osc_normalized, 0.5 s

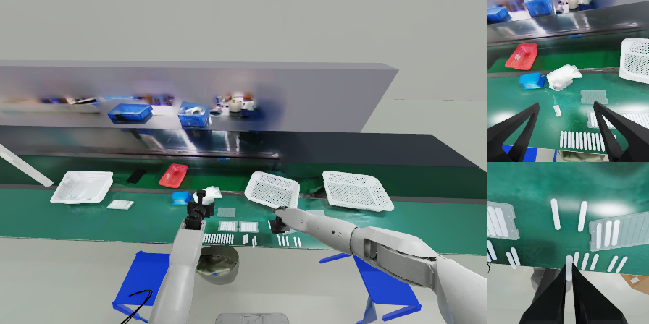R 524 -144 67, 0 0 -100, 7 -100 0, 9. L 604 280 250, 79 7 -61, -1 -99 -12, 90. Base. Camera 157 59 1012, 71 0 -70, 0 -100 0

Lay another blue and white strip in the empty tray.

[0.118, -0.290, -0.011, -0.001, 0.014, 0.165, 0.87, 0.000, 0.000, 0.000, 0.000, 0.000, 0.000, -0.99, 0.000, 0.000, 0.000]
